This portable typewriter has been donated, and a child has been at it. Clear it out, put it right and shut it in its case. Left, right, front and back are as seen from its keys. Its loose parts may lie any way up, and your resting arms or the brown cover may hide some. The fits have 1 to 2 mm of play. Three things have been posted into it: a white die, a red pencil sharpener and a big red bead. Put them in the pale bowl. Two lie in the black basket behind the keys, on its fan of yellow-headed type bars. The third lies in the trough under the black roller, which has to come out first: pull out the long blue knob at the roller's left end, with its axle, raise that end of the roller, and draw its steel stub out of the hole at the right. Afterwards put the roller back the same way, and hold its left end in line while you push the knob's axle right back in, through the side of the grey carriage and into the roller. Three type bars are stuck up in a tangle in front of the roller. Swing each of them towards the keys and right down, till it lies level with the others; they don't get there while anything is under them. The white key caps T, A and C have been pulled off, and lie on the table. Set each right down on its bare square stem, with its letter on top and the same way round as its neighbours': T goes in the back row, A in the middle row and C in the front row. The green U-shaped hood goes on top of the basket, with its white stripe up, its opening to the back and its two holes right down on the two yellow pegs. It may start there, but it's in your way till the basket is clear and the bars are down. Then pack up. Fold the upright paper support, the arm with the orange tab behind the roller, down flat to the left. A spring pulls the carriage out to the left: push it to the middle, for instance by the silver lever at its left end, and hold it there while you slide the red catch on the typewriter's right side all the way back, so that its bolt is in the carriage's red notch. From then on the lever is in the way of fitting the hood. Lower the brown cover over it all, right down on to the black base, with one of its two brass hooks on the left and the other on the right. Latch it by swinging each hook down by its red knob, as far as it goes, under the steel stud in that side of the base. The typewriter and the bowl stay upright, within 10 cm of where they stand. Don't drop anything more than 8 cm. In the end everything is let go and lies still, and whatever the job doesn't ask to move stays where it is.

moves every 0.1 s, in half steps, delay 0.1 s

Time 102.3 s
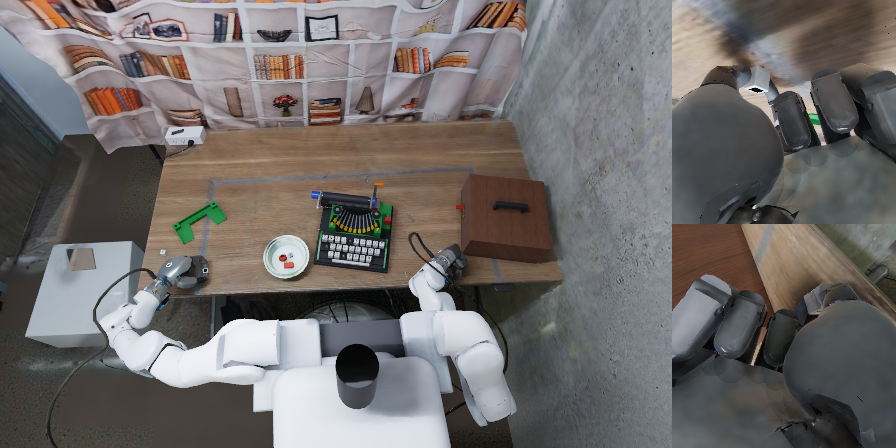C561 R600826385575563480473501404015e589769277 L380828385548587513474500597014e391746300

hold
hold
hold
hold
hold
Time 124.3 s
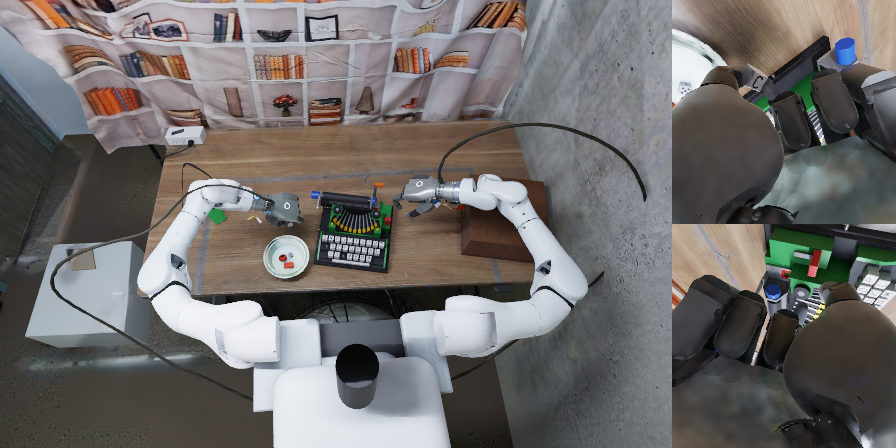C561 R554784424481598504568516428020e626726334 L457800418492594532595498531014e393727339

R566478533495522508500 L571498465500520498500
R566478533497522510500 L573500465498522498500
R541490521498514506500e499514490 L546500479498514498500e507490517
R518500507e494526494 L546502479500514498500e505488516
L550508473502516500500
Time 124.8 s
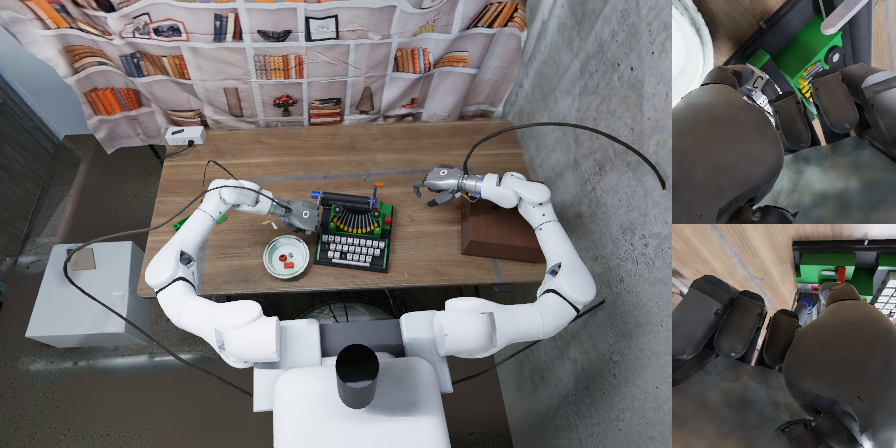C561 R565780429476597503556517419020e628725331 L470800412498595532598497517014e397729342

R502496502 L571510465500520500500
L572514467498520498500
Re494520498 L568518467498520498500
Re492524497 L562518466498518498500e522502526
L542512477500512500500e513494519
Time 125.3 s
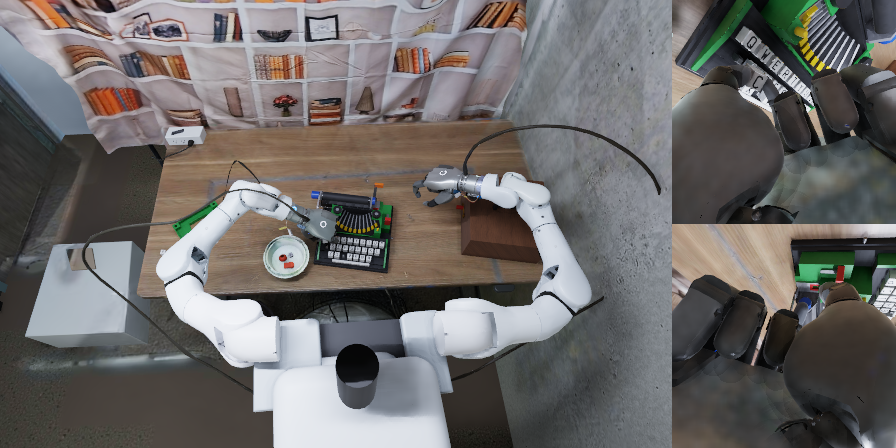C561 R565780429476597503556517419020e627728331 L487804403504595532600495501014e401731347

R504498502 L531510482500510500500
L531510484500510500500
L535510484498510500500
Re492522497 L527508488498508500500
Re492524497 L521506489500506500500
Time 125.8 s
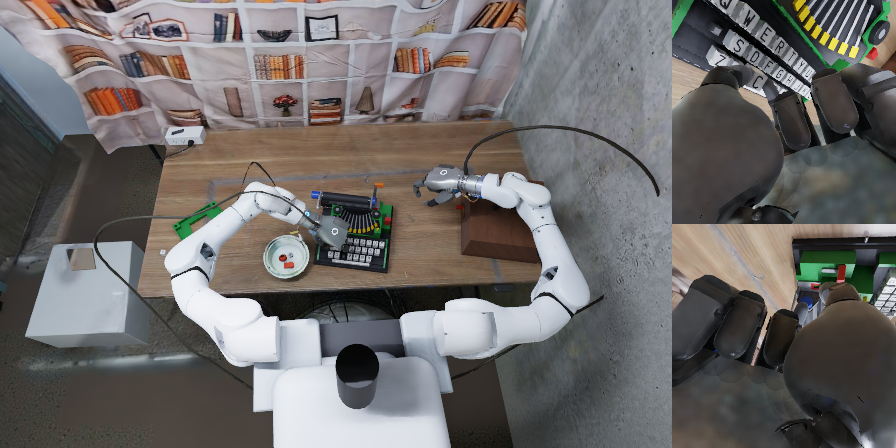C561 R565780429477597504556517419020e626729331 L494806400506595531600495494014e405731350

L515506493500506500500
L517504493e505490510
L517504493500504498500e503488510
L510506495
L511506491500504500500
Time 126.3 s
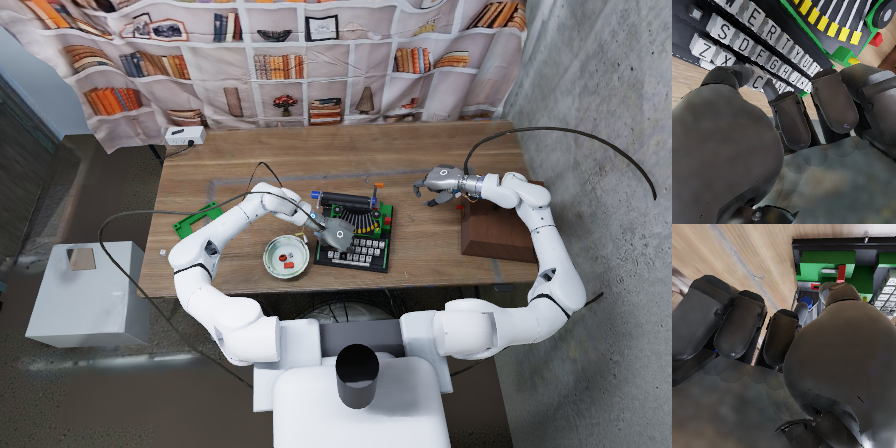C561 R565779430476597504556517419020e626731331 L498807398508595531599495490014e406730352

L508502495
Re496512500 L506500496
Re496512500
hold
hold
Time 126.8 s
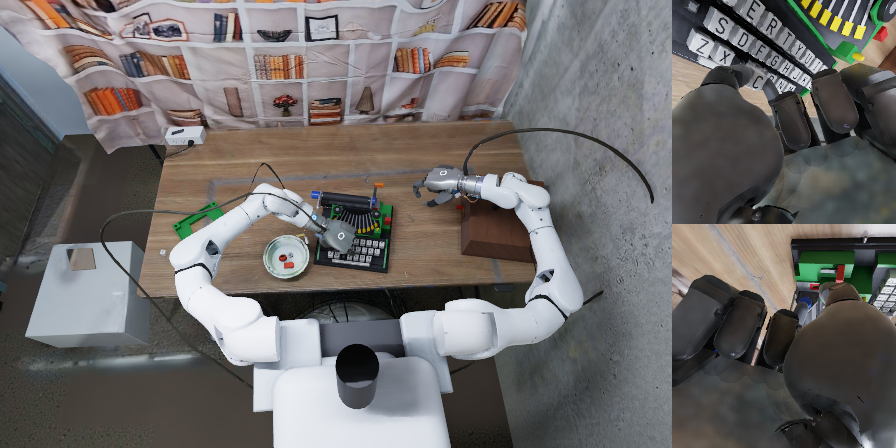C561 R565780429476597504556517419020e625733331 L499808397508595531599495489014e407731352

hold
L502514500
L502530500
L500534498498502500500
L498528496
L500520498
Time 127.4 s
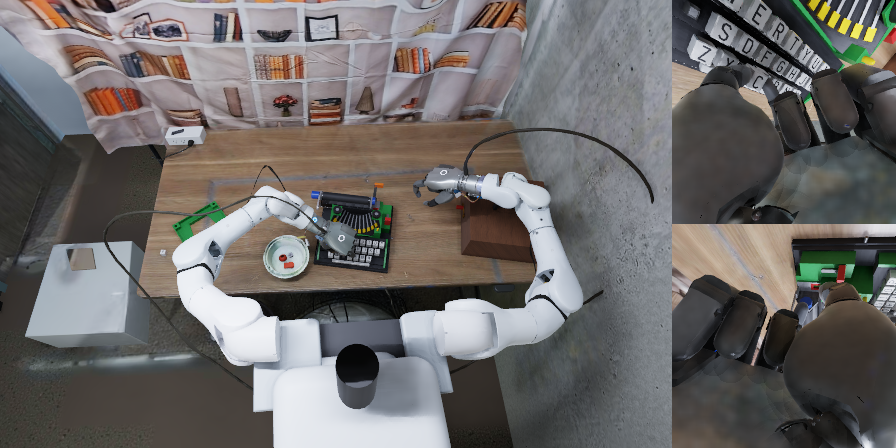C561 R565780429476597504556517419020e625733331 L499813398509595531599495488014e408732352

L500516498
L500510496
L500506498
L500504498500500500511
L500504500500500502511
